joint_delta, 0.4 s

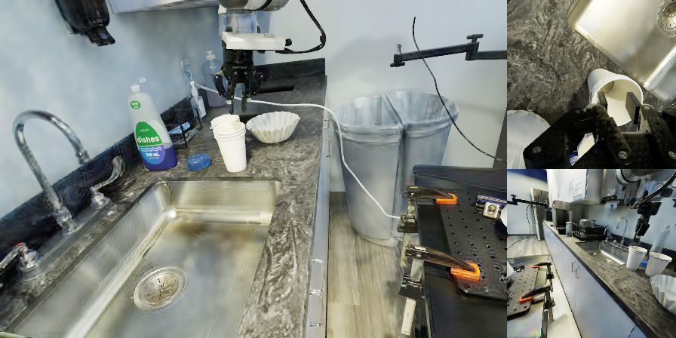R joints -9 17 -6 -111 14 132 20, 623 -127 179, 13 13 -98, 69 70 19, 30. Camera 286 534 391, 39 -79 -47, -92 -36 -15

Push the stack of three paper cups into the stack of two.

R498505499511508494502499
